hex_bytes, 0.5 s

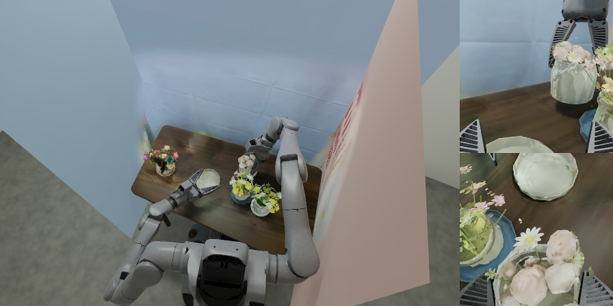R 129 1274 701, -36 93 -11, -29 0 96, 101. L -74 1294 628, 70 26 66, 69 0 -73, 119. Camera 1384, 2 85 52, 100 -2 0

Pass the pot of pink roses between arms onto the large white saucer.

8CB8E2832800800800340800800800800800800010
